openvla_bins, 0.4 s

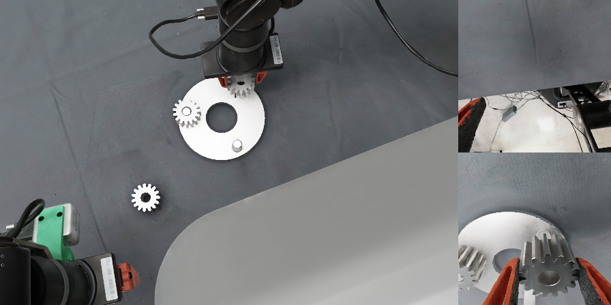R 18 -108 741, 2 26 97, 99 -12 1, 43. L -164 163 577, 6 26 96, 97 -23 0, 99. Camera 770, 0 -18 -98

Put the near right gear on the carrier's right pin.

128 130 139 128 128 128 0 128 128 128 128 128 128 255
